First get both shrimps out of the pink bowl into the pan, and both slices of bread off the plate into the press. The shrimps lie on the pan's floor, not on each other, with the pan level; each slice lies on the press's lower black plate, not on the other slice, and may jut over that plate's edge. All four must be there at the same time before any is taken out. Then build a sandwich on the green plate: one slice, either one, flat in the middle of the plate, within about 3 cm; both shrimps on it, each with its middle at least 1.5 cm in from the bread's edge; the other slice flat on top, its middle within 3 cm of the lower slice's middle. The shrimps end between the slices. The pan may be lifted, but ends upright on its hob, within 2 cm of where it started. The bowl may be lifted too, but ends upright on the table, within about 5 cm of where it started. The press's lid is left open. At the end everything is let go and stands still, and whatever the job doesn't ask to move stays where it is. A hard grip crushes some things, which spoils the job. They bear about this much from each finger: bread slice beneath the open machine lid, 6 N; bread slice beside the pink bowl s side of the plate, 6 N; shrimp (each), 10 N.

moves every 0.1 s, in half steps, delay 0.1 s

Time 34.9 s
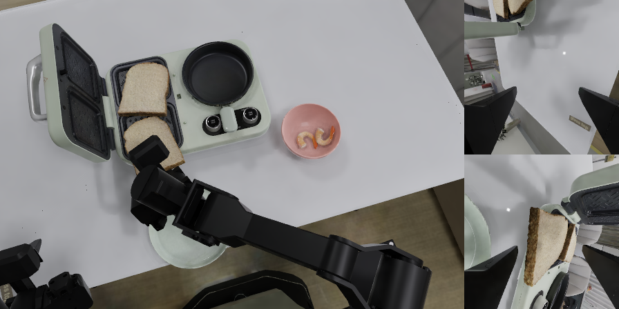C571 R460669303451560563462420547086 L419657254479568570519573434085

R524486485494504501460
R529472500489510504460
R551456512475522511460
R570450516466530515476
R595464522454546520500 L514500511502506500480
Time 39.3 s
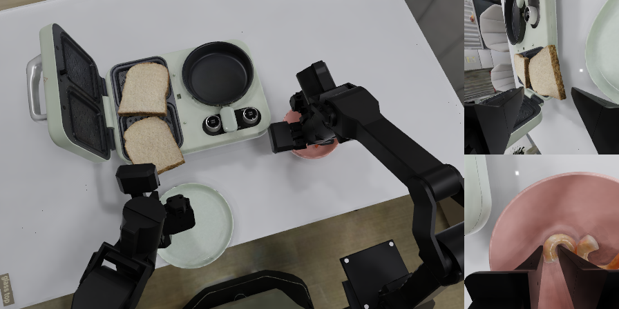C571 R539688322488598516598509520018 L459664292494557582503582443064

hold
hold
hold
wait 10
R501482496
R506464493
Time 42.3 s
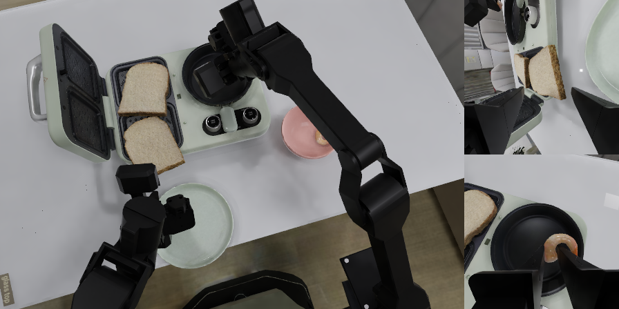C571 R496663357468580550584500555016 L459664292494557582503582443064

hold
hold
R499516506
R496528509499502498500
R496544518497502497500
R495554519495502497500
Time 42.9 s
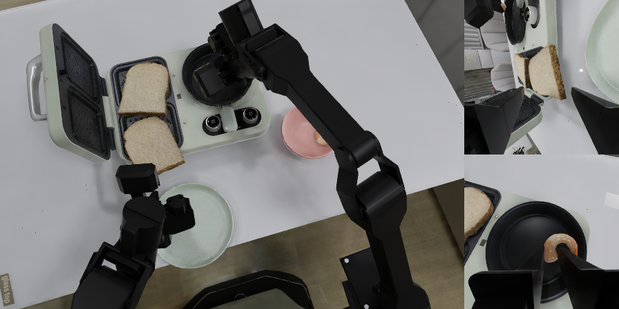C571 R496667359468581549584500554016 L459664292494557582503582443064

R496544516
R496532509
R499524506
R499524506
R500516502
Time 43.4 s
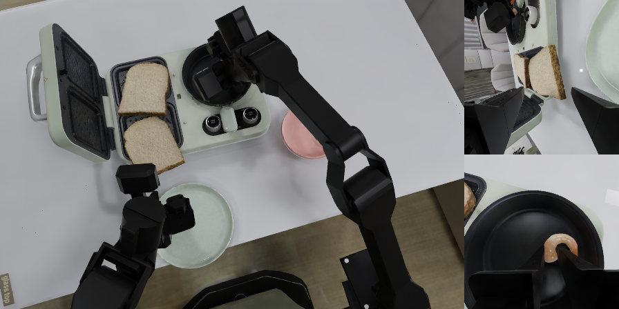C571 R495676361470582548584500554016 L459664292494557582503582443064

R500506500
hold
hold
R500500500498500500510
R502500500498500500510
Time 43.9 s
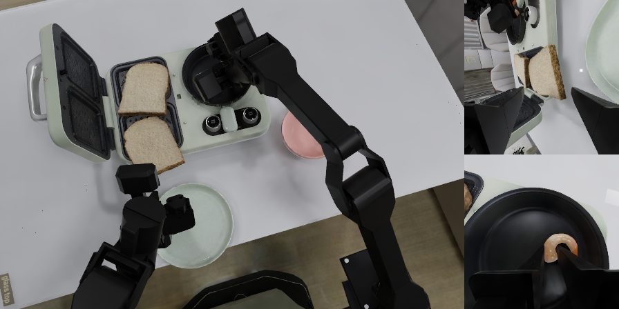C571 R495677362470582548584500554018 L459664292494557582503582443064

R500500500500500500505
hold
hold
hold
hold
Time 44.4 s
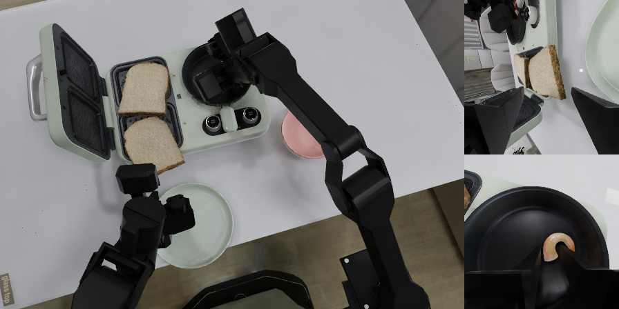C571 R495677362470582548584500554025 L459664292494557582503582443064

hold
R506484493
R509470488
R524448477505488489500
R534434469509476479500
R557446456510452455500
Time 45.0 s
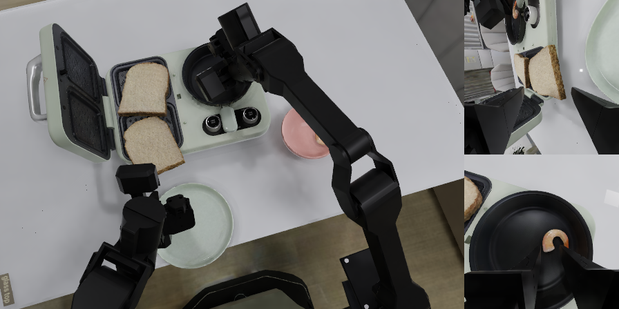C571 R497672359470583548583498555025 L459664292494557582503582443064

R574464447510434439500
R588500438501418426500
R589524436491414424500
R591534435482412428500
R591532435477408431500
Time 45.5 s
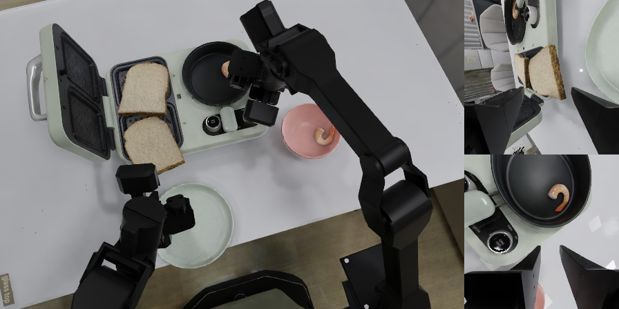C571 R517666344491593535519467593025 L459664292494557582503582443064

R589530434469406439500
R589528436463406446500
R576520446462420458500
R564512453466430470500
R545508467475452482500
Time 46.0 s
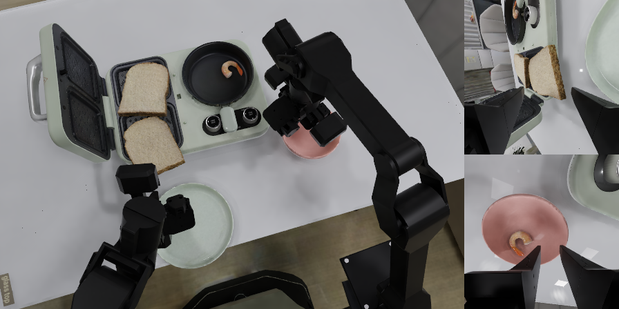C571 R537671330515598512443498582025 L459664292493557582503582443064

R530506478482468488500
R514502491493488494500
R505500497
hold
hold
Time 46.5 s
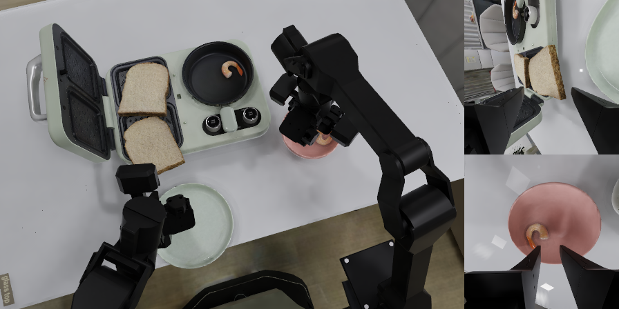C571 R544672326522597504426514565025 L459664292493557582503582443064

hold
R504514499497502497500
R508528500495504497500
R516546502491506494500
R520556503490508491500
R516550500492508492500
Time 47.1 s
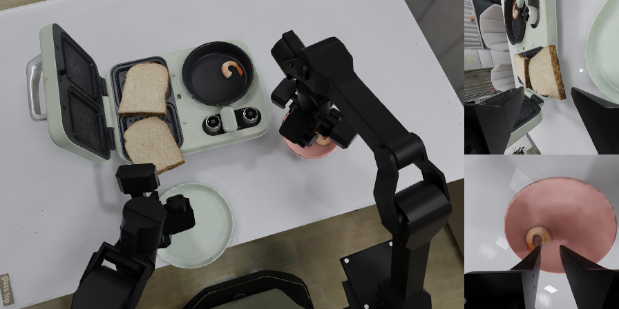C571 R546678325525597499428519567025 L459664292493557582503582443064

R512538501497506495500
R508526500
R508526500
R500518500498500500495
R490510498498500500495
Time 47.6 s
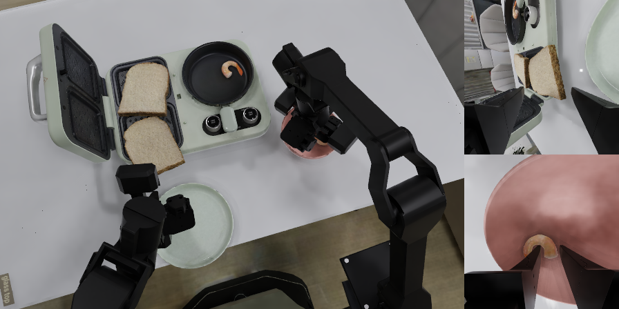C571 R549687325528596496431523569024 L459664292493557582503582443064

R492504500
R496504499
R500504500500500500495
R500504500500500500495
hold
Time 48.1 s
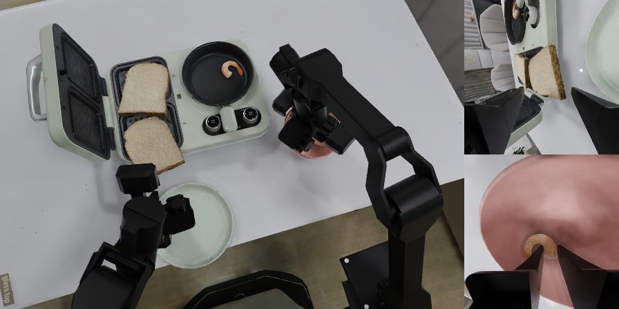C571 R548687325529596496431523568017 L459664292493557582503582443064

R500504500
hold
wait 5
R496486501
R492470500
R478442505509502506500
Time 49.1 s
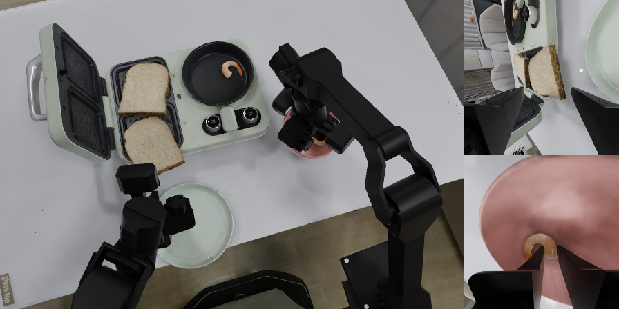C571 R547686325529596496431523569016 L459664292493557582503582443064

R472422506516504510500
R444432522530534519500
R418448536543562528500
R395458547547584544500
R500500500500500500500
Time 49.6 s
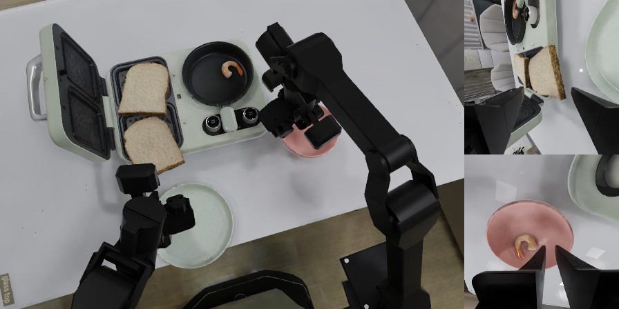C571 R536673329518598509447502585012 L459664292493557582503582443064

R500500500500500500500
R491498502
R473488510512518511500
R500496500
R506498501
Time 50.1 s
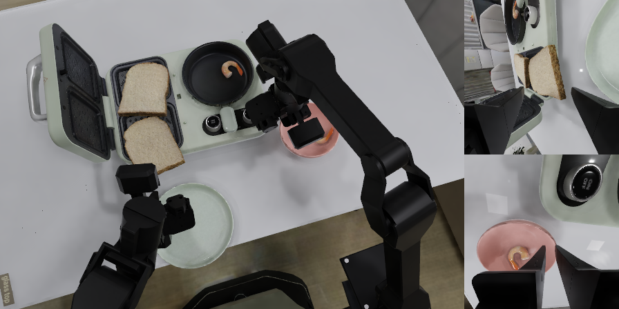C571 R530672331511598515460491591012 L459664292493557582503582443064

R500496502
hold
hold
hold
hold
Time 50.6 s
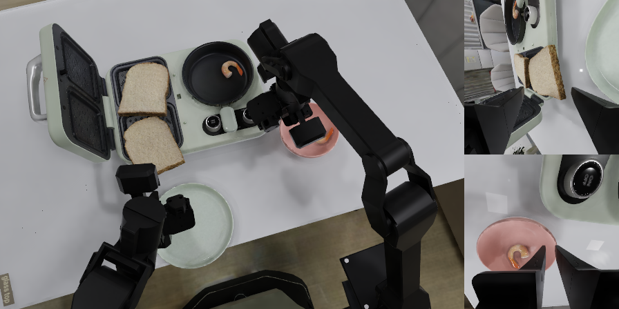C571 R530671332512598515460490591012 L459664292493557582503582443064

R519500496493496503512
R536496494488492506512
R566496491483488510505
R581494488480484514500
R569494487483488512500
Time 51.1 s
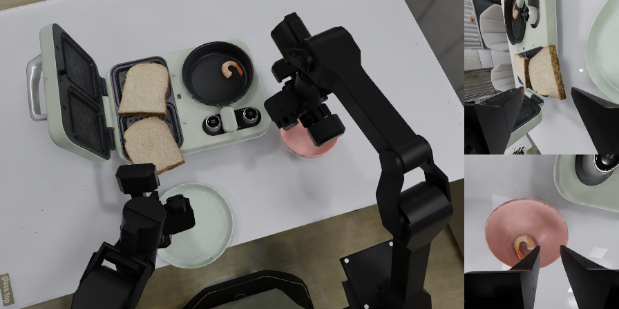C571 R539671330506600508455496589026 L459664292493557582503582443064

R549496491488492509500
R522498495495496505500
R506500499
hold
hold
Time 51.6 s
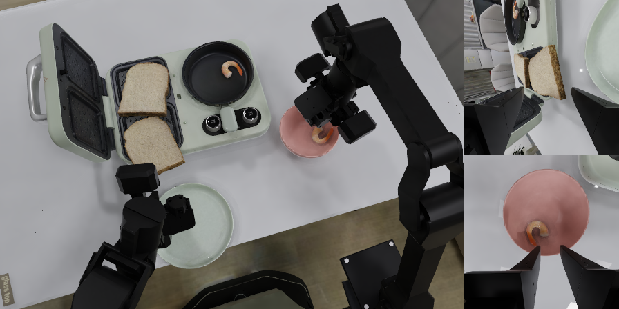C571 R548670329500600500450500587025 L459664292493557582503582443064

hold
hold
R502514500498502501500
R502528499495504503500
R505548497493506504500
R503560495490506506500
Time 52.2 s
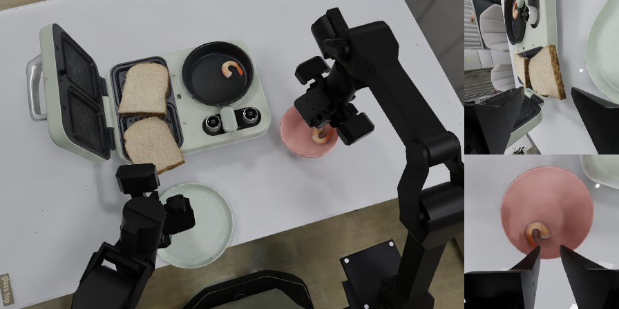C571 R548673329499600499452501588025 L459664292493557582503582443064

R501554496491504504500
R501540496495502503500
R500530498
R499526498
R486520497
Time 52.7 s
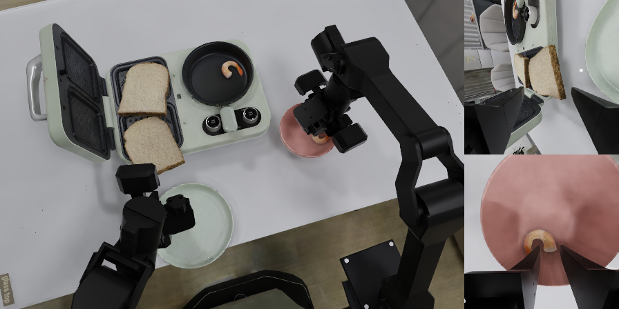C571 R549684328496600494454503589025 L459664292493557582503582443064

R477516495
R471512491498502500494
R473510492498502500494
R482504496
R494502499
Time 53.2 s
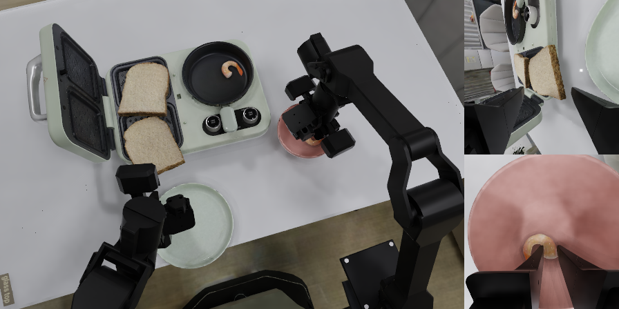C571 R543687326496600494455504589018 L459664292493557582503582443064

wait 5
R500498500
R500492500
R496496499500502500500
R494496499502508500500
R489498495500512500500
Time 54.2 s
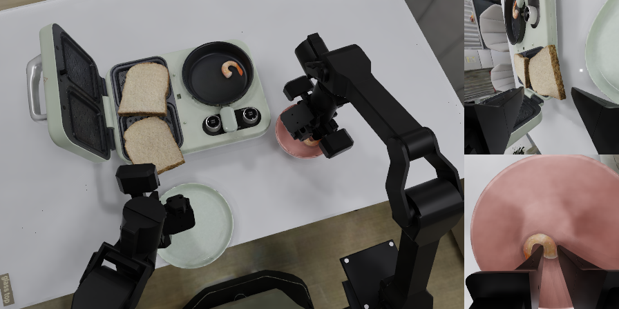C571 R543687326496600493456504590018 L459664292493557582503582443064

R483500494500514500500
R481502492502512500500
R483502492502510500500
R491500496500506500500
R496498501
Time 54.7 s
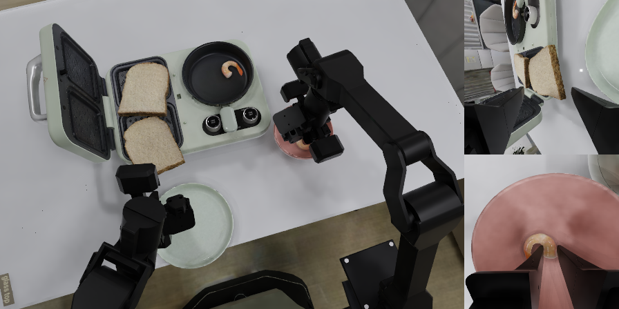C571 R539688324496600494465504594018 L459664292493557582503582443064

hold
hold
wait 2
R504500501502512500500
R506502501502524500500
R506502501500522500500
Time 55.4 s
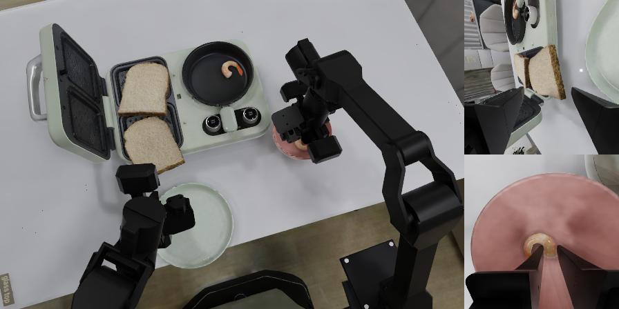C571 R539688324496600495470504595018 L459664292493557582503582443064

R503506503500514500500
R501504502
hold
R502502500500502500495
R500502498500500500495
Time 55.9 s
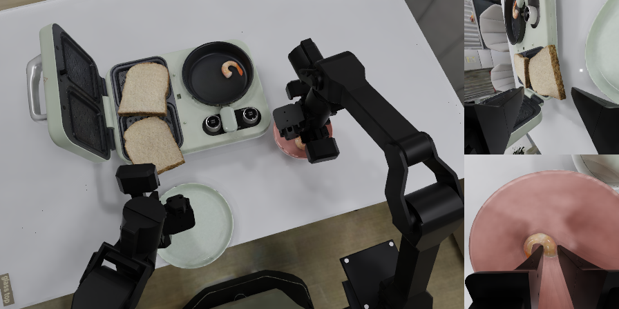C571 R540688324495600496479503598018 L459664292493557582503582443064

hold
hold
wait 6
R500496500
R500490500
R502484500
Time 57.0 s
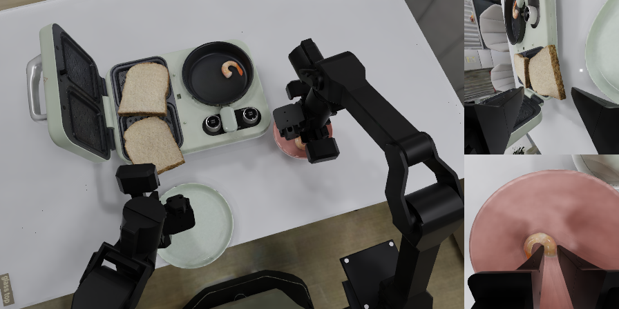C571 R540688324495600495479503598016 L459664292493557582503582443064

R500478500
R500484502
R500492502
hold
hold
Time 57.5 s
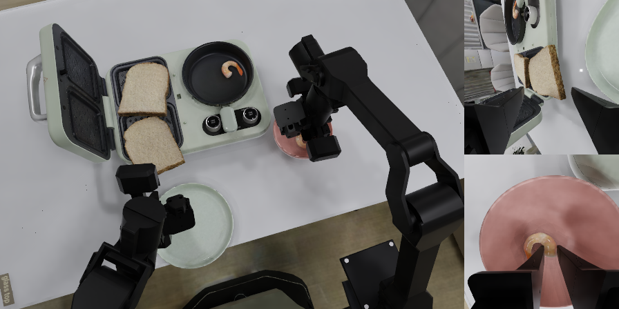C571 R540685324495600495479504598016 L459664292493557582503582443064

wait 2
R500482500
R500466500
R500444500
R500432498
R484434509506510501500
R469446517509520504500
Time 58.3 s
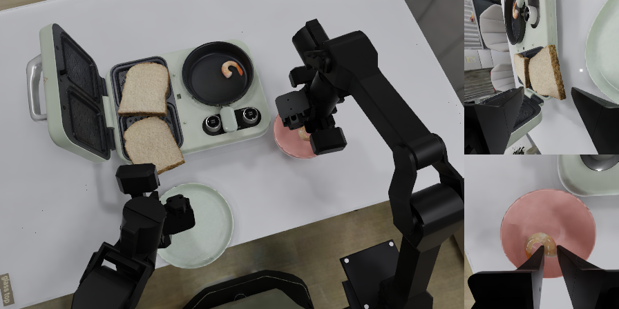C571 R539674325495600496480503598016 L459664292493557582503582443064

R437462531518536510500
R417472540525548516500
R407474548526556522500
R407472548523558526500
R411468549521558532500
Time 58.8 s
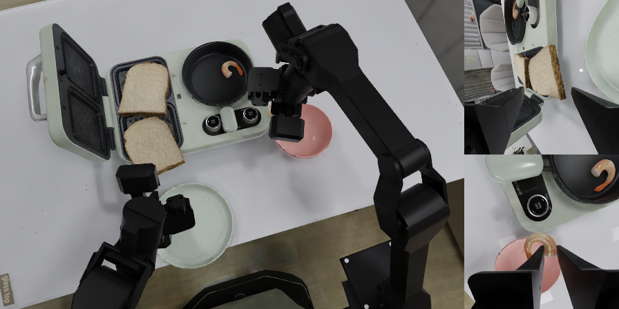C571 R521665334486597517517485597016 L459664292493557582503582443064

R409470549518556537500
R407472546515554542500
R407474546512554544500
R416488544508548543500
R425502538505542540500
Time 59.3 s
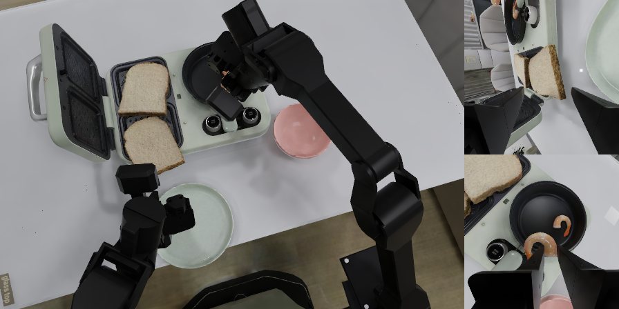C571 R498659346470586541565487575016 L459664292493557582503582443064

R448510529501530529500
R465510519500520518500
R484504509500510508500
R493502503
hold
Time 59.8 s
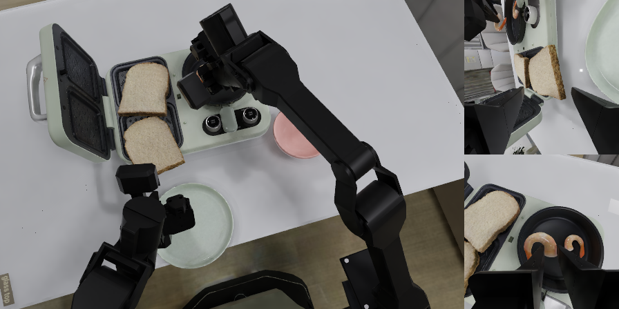C571 R488661351464579549580500560016 L459664292493557582503582443064

hold
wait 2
R497514503498498500500
R497530505495500497500
R496546509493500494500
R491552510491500494500
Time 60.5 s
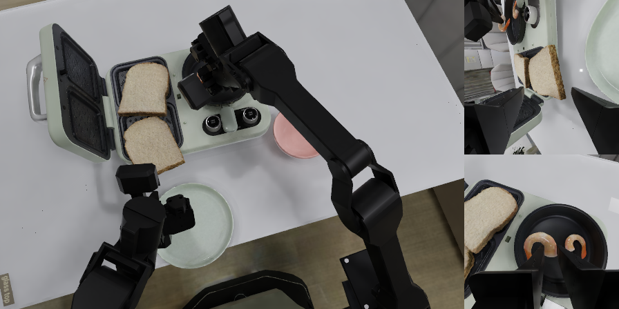C571 R488664352465580548580499560016 L459664292493557582503582443064

R494544509495500497500
R496532507
R497524505
R495522503
R500514502498500500509
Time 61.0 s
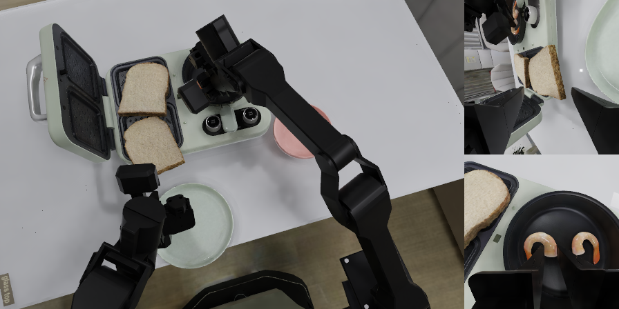C571 R487674354467583546580499560016 L459664292493557582503582443064

R500506500498500500509
R498498500500500500506
hold
hold
hold
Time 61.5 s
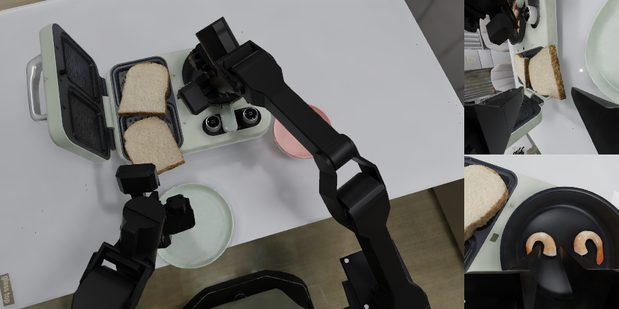C571 R487675354467583545580499560026 L459664292493557582503582443064

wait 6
R503486495
R509472490
R518458475500504500500
R524452467501510502500
R522468466501512502500
R517482473501510502500
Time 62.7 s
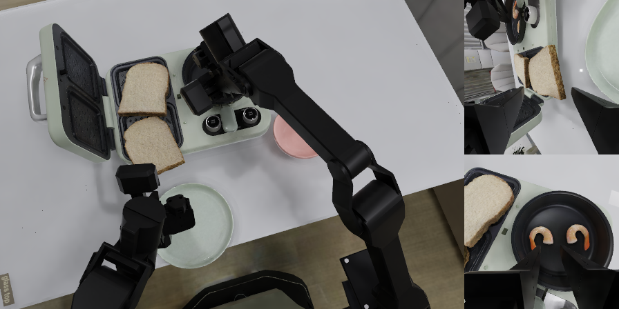C571 R490666349468582547582500557026 L459664292493557582503582443064

R509496486
R503498495
hold
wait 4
L498516516
L499530533
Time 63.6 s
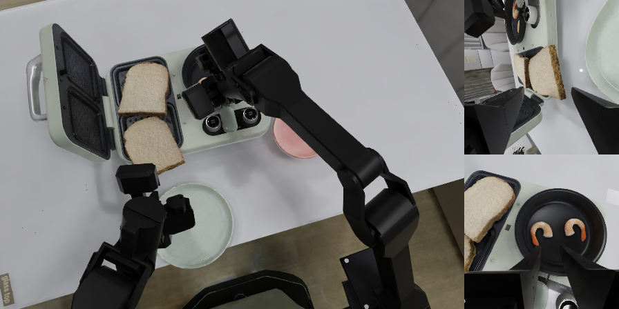C571 R491665346469582548584500554026 L459664293493557582503582443064

L498544534
L500548529502498500500
L499534533
L497514540
L497500540
